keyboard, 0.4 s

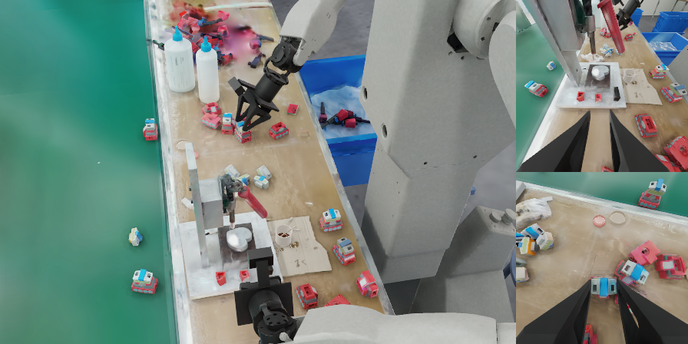R -37 976 1165, -56 78 -27, -44 0 90, 37. L -2 922 627, -17 49 86, 98 0 19, 29. Camera 1027, 0 71 71, 100 0 0

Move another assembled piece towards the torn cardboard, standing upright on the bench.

R> d3 r40 s1 x6
